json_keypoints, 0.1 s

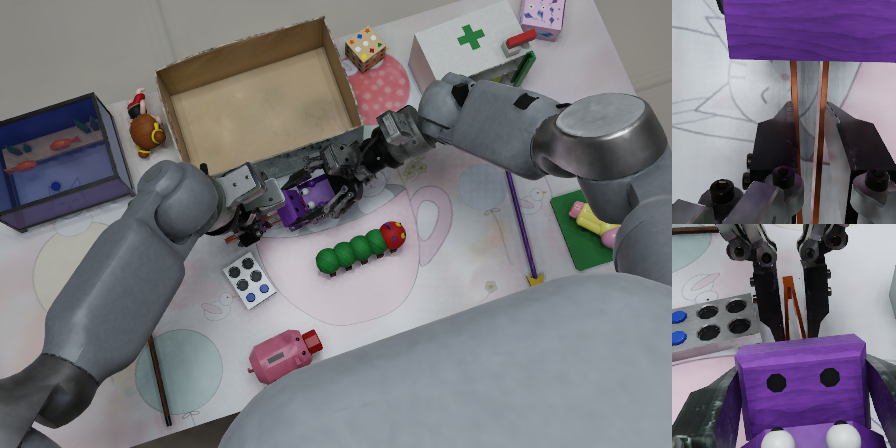R 401 10 71, -11 88 -45, 99 12 0, 56. L 396 56 40, 4 -32 -95, -99 -13 0, 14. Camera 99 33 1221, 21 -7 -97, -31 -95 0
{"right": {"points": [414.4, -95.9, 124.9, 363.6, 5.7, 70.6, 439.1, 14.9, 70.5]}, "left": {"points": [390.7, 94.2, 153.4, 378.6, 53.3, 40.0, 412.5, 57.9, 39.9]}}

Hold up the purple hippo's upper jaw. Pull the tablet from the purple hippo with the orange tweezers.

{"right": {"points": [414.5, -95.9, 124.9, 384.1, 8.2, 70.5, 418.6, 12.4, 70.5]}, "left": {"points": [390.5, 90.6, 154.1, 385.4, 50.4, 40.6, 405.3, 53.0, 40.6]}}
